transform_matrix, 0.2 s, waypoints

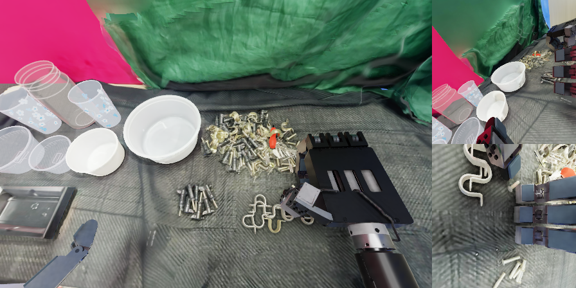R 523 -26 9, -7 0 -100, -77 63 6, 17, tips -109 -70 127, -93 -91 121, -69 -109 122, -46 -127 115. L 423 442 169, 94 -1 -35, 0 -100 1, 114, tips -111 41 144, -161 174 130, -136 197 130, -110 216 121. Camera 401 138 418, 49 6 -87, 3 -100 -5
right matrix: -0.630 -0.773 -0.073 0.523 -0.775 0.631 0.004 -0.026 0.043 0.059 -0.997 0.009; gripper: 0.017; thumb: -0.109 -0.070 0.127; index: -0.093 -0.091 0.121; middle: -0.069 -0.109 0.122; ring: -0.046 -0.127 0.115
left matrix: 0.349 -0.002 0.937 0.423 0.013 -1.000 -0.007 0.442 0.937 0.015 -0.349 0.169; gripper: 0.114; thumb: -0.111 0.041 0.144; index: -0.161 0.174 0.130; middle: -0.136 0.197 0.130; ring: -0.110 0.216 0.121

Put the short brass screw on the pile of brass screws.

right matrix: -0.632 -0.772 -0.072 0.524 -0.774 0.633 0.001 -0.026 0.045 0.056 -0.997 0.006; index: -0.094 -0.092 0.122; middle: -0.070 -0.111 0.123; ring: -0.047 -0.128 0.116
left matrix: 0.351 -0.002 0.936 0.423 0.014 -1.000 -0.008 0.442 0.936 0.016 -0.351 0.169; thumb: -0.112 0.041 0.144; index: -0.160 0.174 0.130; middle: -0.135 0.196 0.130
